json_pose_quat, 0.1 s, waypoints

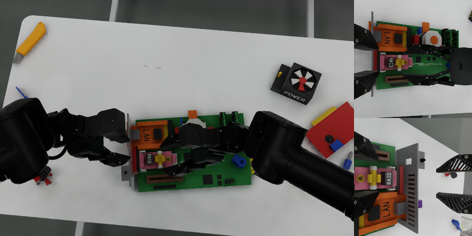R 368 91 62, -12 70 -70, 99 17 0, 52. L 363 193 140, 8 -48 -88, -99 -17 0, 36. Camera 128 38 1158, 31 3 -95, 10 -99 0
{"right": {"position": [0.368, 0.091, 0.062], "rotation": [0.295, -0.597, -0.704, -0.247], "gripper": 0.052}, "left": {"position": [0.363, 0.193, 0.140], "rotation": [0.162, 0.740, -0.625, 0.190], "gripper": 0.036}}

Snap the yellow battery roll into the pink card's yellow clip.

{"right": {"position": [0.374, 0.055, 0.098], "rotation": [0.290, -0.594, -0.708, -0.248], "gripper": 0.049}, "left": {"position": [0.363, 0.192, 0.140], "rotation": [0.162, 0.741, -0.624, 0.188]}}
